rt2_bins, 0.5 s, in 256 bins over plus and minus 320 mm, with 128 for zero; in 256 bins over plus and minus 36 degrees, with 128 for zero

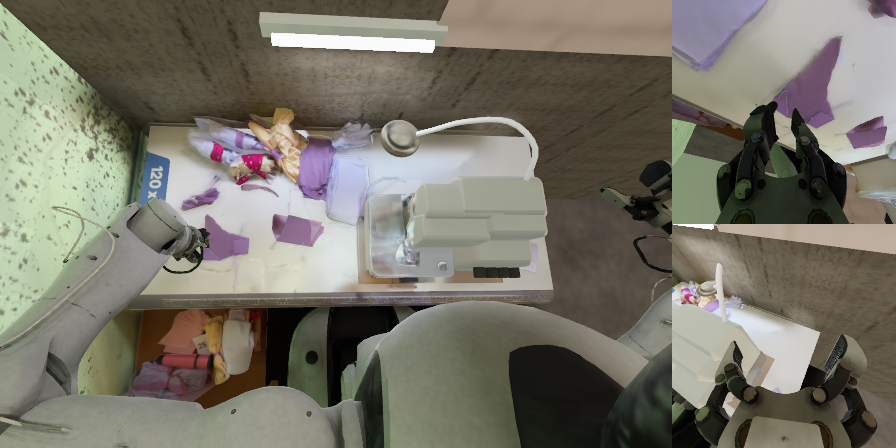R 354 -439 325, 88 37 -30, 39 -92 -2, 121. L 294 489 51, 1 -1 -100, 67 -74 1, 17. Camera 158 198 864, 22 -8 -97, -6 -100 7

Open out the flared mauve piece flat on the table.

0 128 128 128 128 128 128 0 127 126 121 128 128 133 216
